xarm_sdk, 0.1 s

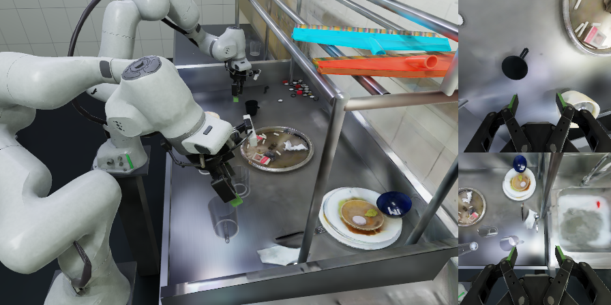R 368 -276 357, 48 1 -88, 2 -100 0, 87. L 522 620 121, 7 -5 -100, -39 -92 2, 87. Camera 284 -774 850, 11 79 -61, 99 -13 1
right.set_servo_cartesian([367.6, -275.6, 357.1, -179.7, -28.9, 1.2])
right.set_gripper_position(848)
left.set_servo_cartesian([522.0, 620.3, 120.8, 179.1, -5.0, -22.7])
left.set_gripper_position(848)

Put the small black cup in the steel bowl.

right.set_gripper_position(845)
left.set_servo_cartesian([561.2, 637.4, 105.7, 181.1, -5.0, -26.3])
left.set_gripper_position(850)
